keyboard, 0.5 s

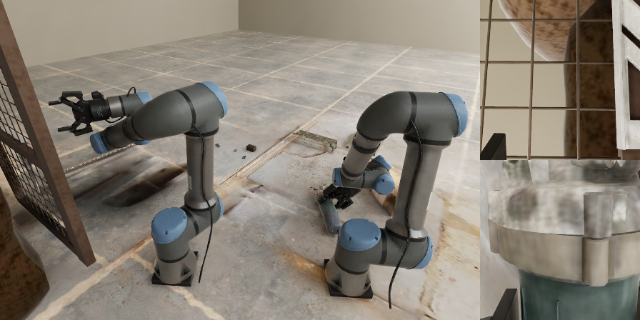R 388 864 1041, -66 76 2, 75 65 6, 71. L -614 377 905, -88 0 -47, 1 100 -1, 87. Camera 900, 0 51 86, 100 0 0

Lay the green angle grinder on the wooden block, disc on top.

R> d21 r97 w10 x40
